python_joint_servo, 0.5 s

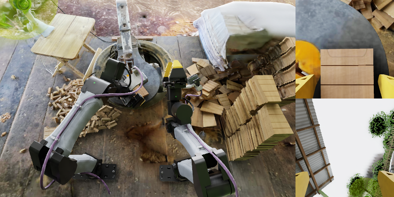R joints 17 68 28 77 9 85, 328 -126 407, 80 8 59, 59 9 -80, 84. L joints -24 77 77 -54 19 25, 289 13 266, 38 -53 -76, -82 -57 -2, 73. Camera -121 -29 928, 50 -1 -87, 2 -100 2
right.servo_j([0.295, 1.181, 0.483, 1.340, 0.149, 1.490])
right.gripper.move(0.084)
left.servo_j([-0.416, 1.338, 1.346, -0.940, 0.337, 0.441])
left.gripper.move(0.073)

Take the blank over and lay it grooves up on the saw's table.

right.gripper.move(0.085)
left.servo_j([-0.399, 1.350, 1.458, -1.057, 0.346, 0.455])
left.gripper.move(0.074)
